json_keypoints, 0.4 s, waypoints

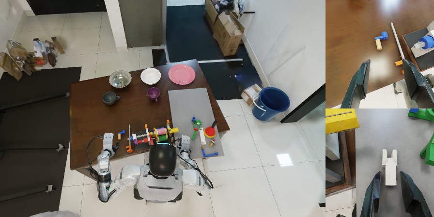R 288 -133 24, 86 -2 -50, -3 -100 -1, 30. L 207 297 150, 79 -6 -62, -7 -100 1, 49. Camera -181 -16 1235, 51 3 -86, 7 -100 0
{"right": {"points": [184.2, -130.5, 84.2, 288.8, -108.4, 24.4, 287.2, -157.9, 23.7]}, "left": {"points": [112.9, 304.1, 224.3, 204.9, 262.6, 150.6, 209.5, 332.0, 150.1]}}

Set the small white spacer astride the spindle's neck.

{"right": {"points": [182.5, -130.2, 83.4, 286.8, -121.5, 23.8, 286.1, -144.4, 23.6]}, "left": {"points": [113.0, 302.8, 224.8, 205.0, 262.4, 150.4, 209.0, 332.4, 150.4]}}
